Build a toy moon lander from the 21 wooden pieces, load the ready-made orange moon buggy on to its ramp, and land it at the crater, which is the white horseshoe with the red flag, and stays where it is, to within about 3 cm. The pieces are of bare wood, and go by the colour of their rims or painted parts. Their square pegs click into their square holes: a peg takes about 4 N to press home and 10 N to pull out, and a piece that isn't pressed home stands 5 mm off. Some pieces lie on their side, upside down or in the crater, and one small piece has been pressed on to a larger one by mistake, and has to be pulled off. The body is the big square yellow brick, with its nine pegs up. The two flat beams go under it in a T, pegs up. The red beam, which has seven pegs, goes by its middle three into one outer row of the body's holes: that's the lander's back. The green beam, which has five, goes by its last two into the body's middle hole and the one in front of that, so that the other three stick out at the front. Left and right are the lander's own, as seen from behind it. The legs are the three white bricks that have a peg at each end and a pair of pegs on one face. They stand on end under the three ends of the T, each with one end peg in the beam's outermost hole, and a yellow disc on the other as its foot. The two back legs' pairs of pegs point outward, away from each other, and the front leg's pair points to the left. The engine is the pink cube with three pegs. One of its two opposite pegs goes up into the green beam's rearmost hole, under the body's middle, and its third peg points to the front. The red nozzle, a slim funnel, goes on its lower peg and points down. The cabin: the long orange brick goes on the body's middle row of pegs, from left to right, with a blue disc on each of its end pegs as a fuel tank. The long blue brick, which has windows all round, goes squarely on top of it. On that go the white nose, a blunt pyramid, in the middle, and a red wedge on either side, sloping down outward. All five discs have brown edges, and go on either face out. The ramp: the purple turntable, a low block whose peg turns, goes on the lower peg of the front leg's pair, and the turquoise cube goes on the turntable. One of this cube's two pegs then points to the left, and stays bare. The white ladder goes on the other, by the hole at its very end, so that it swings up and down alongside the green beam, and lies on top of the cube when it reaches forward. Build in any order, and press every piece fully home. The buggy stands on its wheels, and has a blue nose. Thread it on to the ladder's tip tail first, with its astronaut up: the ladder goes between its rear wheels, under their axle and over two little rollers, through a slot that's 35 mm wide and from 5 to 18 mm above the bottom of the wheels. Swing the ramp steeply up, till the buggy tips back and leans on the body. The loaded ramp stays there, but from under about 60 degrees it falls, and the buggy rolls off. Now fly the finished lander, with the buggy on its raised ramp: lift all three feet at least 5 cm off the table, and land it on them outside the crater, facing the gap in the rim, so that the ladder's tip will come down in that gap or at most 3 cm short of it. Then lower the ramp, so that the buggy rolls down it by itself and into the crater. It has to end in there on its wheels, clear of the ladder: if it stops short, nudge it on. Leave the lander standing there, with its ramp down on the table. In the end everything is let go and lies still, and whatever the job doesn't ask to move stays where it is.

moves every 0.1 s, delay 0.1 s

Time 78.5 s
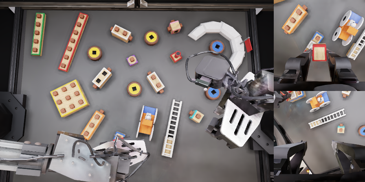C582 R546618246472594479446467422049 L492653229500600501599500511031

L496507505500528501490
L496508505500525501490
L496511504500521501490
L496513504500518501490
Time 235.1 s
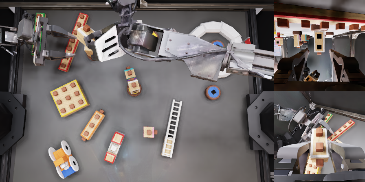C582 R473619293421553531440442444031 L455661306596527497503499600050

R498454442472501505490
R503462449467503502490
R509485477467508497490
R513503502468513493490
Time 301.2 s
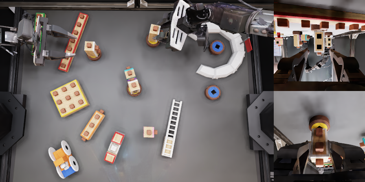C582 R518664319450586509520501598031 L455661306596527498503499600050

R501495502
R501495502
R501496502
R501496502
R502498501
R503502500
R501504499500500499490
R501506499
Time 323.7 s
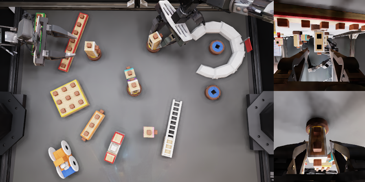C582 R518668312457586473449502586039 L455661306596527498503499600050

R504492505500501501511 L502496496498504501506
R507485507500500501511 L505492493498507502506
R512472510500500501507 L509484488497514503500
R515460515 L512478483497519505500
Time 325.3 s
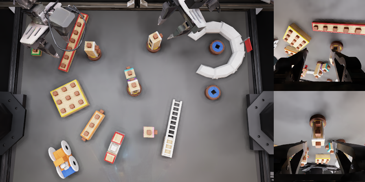C582 R524654317457586473449501586050 L446655304519593469532524592055

L507514551528500517500
L511513547526501513500
L510518532518501506500
L510523518510502502500
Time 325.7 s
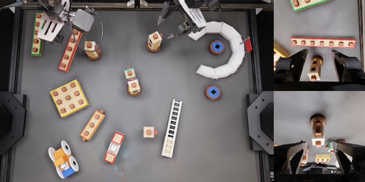C582 R524654317457586473449501586050 L446662318500600496529504596055

L507521510505501500500
L504519504
L504511502
L504505500
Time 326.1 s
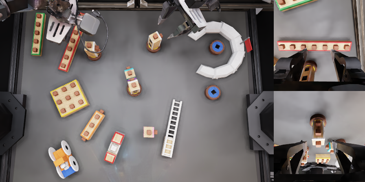C582 R524654317457586473449501586050 L447668320499600500529501596055

L503501500
L503500500
L503500501
L503500501
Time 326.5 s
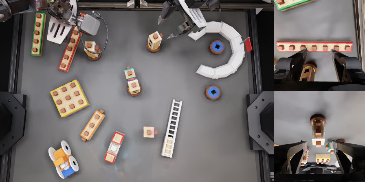C582 R524654317457586473449501586050 L447669320499600500529500596055

L503499501
L502500500
hold
hold
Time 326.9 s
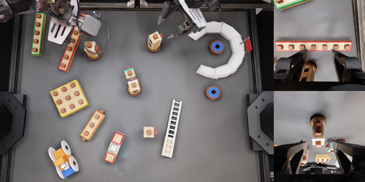C582 R524654317457586473449501586050 L448669320500600501529500596055

hold
L500504500
L501507500
L500509499
L499509500
L499509500
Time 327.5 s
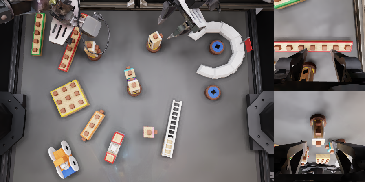C582 R524654317457586473449501586050 L448671320500600501529499596055

L500508499
L499507500
L499507499
L500505499
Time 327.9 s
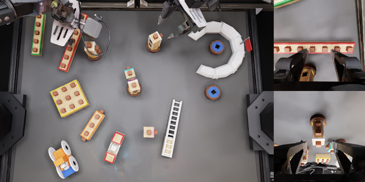C582 R524654317457586473449501586050 L448673320500600501529499596055

L499503499
hold
hold
hold
L500501500500500500460
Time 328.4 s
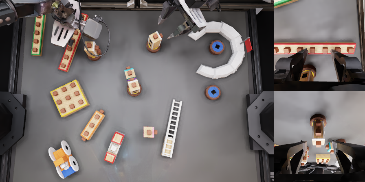C582 R524654317457586473449501586050 L448674320500600501529499596055

L500500500500501500460
L499500500500501500460
L499500500500500500460
L500500500500500500460
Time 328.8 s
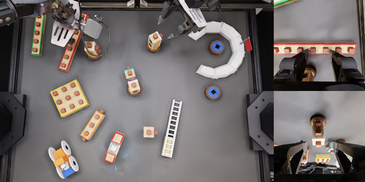C582 R524654317457586473449501586050 L448674320500600501529499596045

L500493500
L500485500
L500470498500506500490
L501455499501511499490
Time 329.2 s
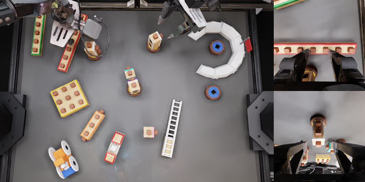C582 R524654317457586473449501586050 L447672319497600499532502595045

L503450497502521498490
L504453494502530498490
L503458492502534498490
L503463490502534498490
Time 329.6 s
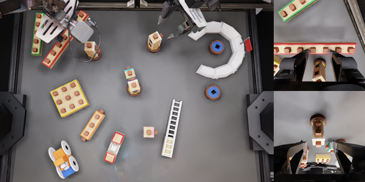C582 R524654317457586473449501586050 L446659316498600499561502579045

L502466488502535498490
L501468487501535499490
L498471486501534499490
L497473484501533500490
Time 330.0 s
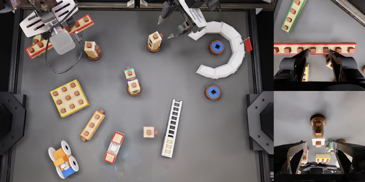C582 R524654317457586473449501586050 L447649312499600500590501544045

L497476486501529499490
L497480486500526500490
L497488488500522500490
L498493489500519500490
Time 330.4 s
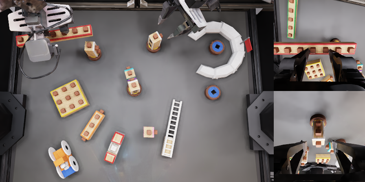C582 R524654317457586473449501586050 L446643308500600500599500511045

L498503492500514500490
L499510494500511500490
L500513497500506499490
L501512498
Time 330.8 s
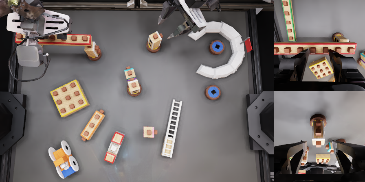C582 R524654317457586473449501586050 L446646305500600500600500497045

L500510499
L500508500
L500505499
L501503500
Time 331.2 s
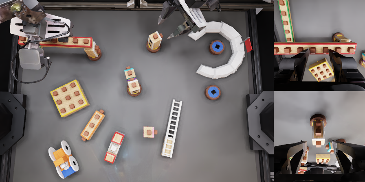C582 R524654317457586473449501586050 L446648305501600501600499496045

L500502500
hold
L500502499
hold
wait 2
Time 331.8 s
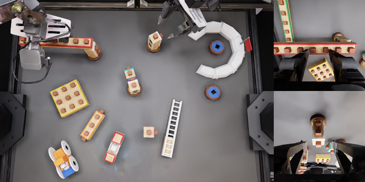C582 R524654317457586473449501586050 L446649305501600501600499497045

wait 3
L500500501
L500500502501499500490
hold
hold
L500503500
L500505500499499501490
L499506500
L499507499498500502490
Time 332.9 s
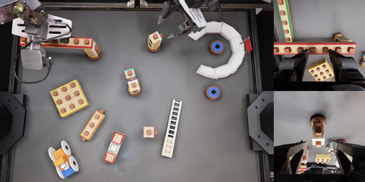C582 R524654317457586473449501586050 L446650305500600500600500497045

L499505499
hold
hold
hold
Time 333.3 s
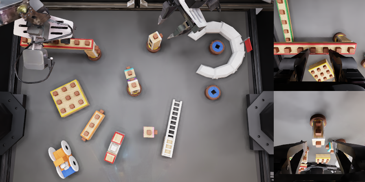C582 R524654317457586473449501586050 L446651305499600499600501497045

L498503499
L497506498500499501490
L496508497
L494510495
L493511495498499502490
L492511495498499502490
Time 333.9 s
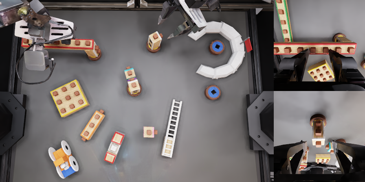C582 R524654317457586473449501586050 L446653305500600500600500498045

L493508496
L493508496
L494507496498499502490
L493508496498499503490
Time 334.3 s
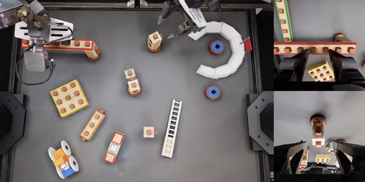C582 R524654317457586473449501586050 L445653305500600500600500498045

L494508496498499503490
L494508497
L494507497
L494507496
L494507497
L494506497
L494507497
L494507496
L494507496
L494507496
L494507497
L494508496498500502490
L494507497
L494508497
R502496498502497500500 L497496499499500501490
R505491495504493500500 L501484501500500500490
R511481491509488502500 L503472502501494500490
R515474486512483502500 L506462504502487499490
R522469480515477502500 L511465505502477497490
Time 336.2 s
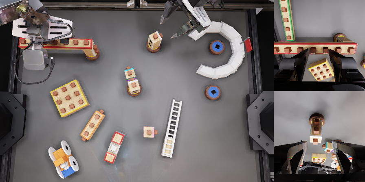C582 R528649315458587476439493579050 L446648305498600498600502505045

R526465476518473502500 L513473505502469497490
R524469475516475502500 L515483504502465498490
R521475478514479501500 L516489504501465498490
R516484483510484500500 L517493502501465498490
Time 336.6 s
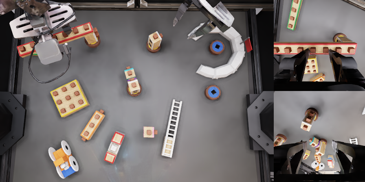C582 R537636308461591483419476553050 L450642306499600499586501551045

R513489487508488500500 L517493503501465498490
R507496491504493499500 L517493502501465498490
R502500495502496499500 L518493502501465498490
R500503496 L518493502501465499490
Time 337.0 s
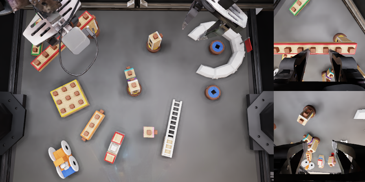C582 R540634306462591485416473546050 L454641307498600500559501581045

R500503497 L519493501501464498490
R500503497 L519493500501464498490
R499503497 L519492500501465498490
R499502498 L519492499501465498490
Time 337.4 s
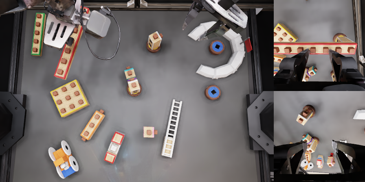C582 R540634306463592485415473545050 L459640306498600499516501599045

R499502499 L520493498502465498490
R499501499 L520493499502465498490
L521493498502465497490
L521493498502465497490
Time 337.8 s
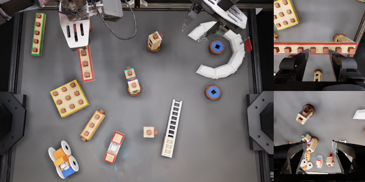C582 R540634305463592484415473545050 L466640305497600499464500593045

L521492499502465497490
L522492498501465497490
L522493498501465497490
L522492498502465497490
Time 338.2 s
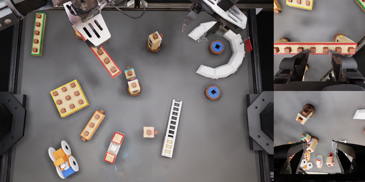C582 R540634305463592484415473545050 L472640304498600499430499572045

L522492498502465498490
L523492498502465498490
L523493498502464498490
L522494498502464497490
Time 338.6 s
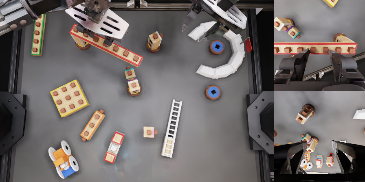C582 R540634305463592484415473545050 L479640302497600499405498532045

L522493498502465497490
L521493499502466497490
L520493498502467498490
L519494498502471498490
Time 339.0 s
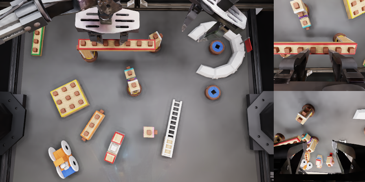C582 R540634305463592484415473545050 L486641301498600499401498488045

L517495499502474498490
L514498499502478498490
L512500501502481497490
L510506501502486497490
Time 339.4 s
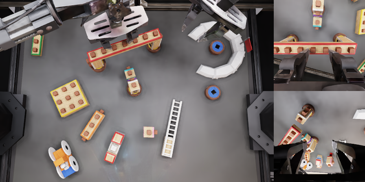C582 R540634305463592484415473545050 L491643299498600499409497459045

L508511502502490498490
L504513500501495499490
L501512500
L500507500
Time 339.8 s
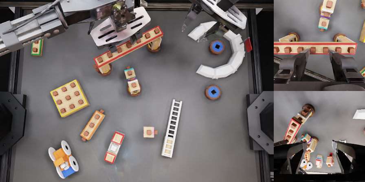C582 R540634305463592484415473545050 L494649300499600499413499451045

L498506501
L498501500
L498498501
L499496501
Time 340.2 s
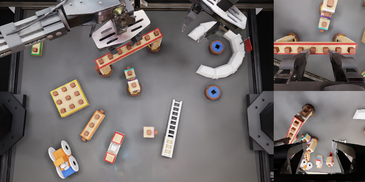C582 R540634305463592484415473545050 L494650300499600499413499451045

L499496502
L499496500
L499495501
L500495501
L500495501
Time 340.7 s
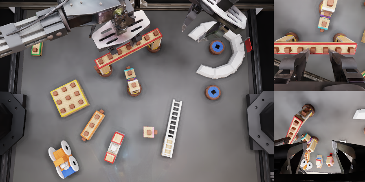C582 R540634305463592484415473545050 L493651300499600500413499451045

L500495500
L501495500
L500496500
L500498500
hold
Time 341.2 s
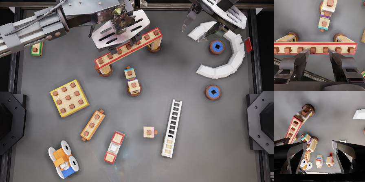C582 R540634305463592484415473545050 L493650300499600500413499451045

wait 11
L501500499
L501498498500498499490
L502499497
L501499498
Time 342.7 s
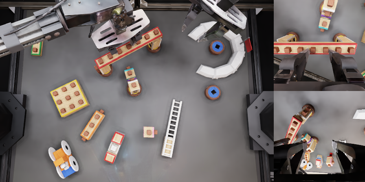C582 R540634305463592484415473545050 L494649300500600501414500449045

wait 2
L500503499499500501490
L500503498
L500505499
L500507500499500502490
L500507500
L500506500
L501506500
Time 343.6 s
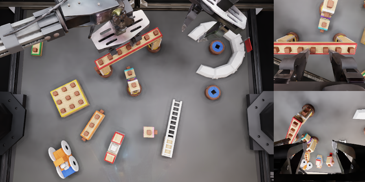C582 R540634305463592484415473545050 L493650299499600500414499449045

L501506500
L501506500
L501506500
L501504500
L500504500
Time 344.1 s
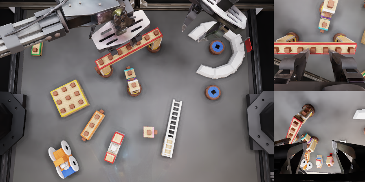C582 R540634305463592484415473545050 L494651299499600500414499450045

L499503501
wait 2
L498504500
L498506499
L496509498499499501490
